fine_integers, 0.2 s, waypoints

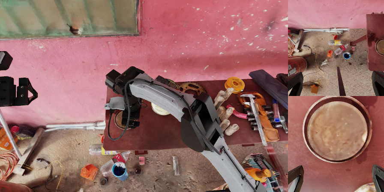R 331 42 40, 0 -1 -100, 99 -15 0, 98. L 276 355 305, 47 0 -88, 1 -100 1, 98. Camera -2 17 693, 55 -3 -83, -6 -100 0
33118,4203,4028,23806,20430,-152,9820,27597,35500,30509,30420,176,7609,9820

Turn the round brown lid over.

33344,4305,2185,23574,20049,-1023,9820,27600,35499,30514,30418,176,7614,9820
